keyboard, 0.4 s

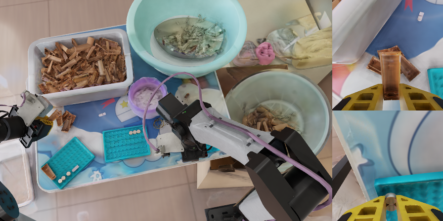R 77 829 224, 10 99 1, -10 0 100, 10. L -338 789 293, 46 77 44, 69 0 -72, 16. Camera 857, 0 92 38, 100 0 0

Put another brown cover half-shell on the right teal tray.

R> f1 z15 L> x5
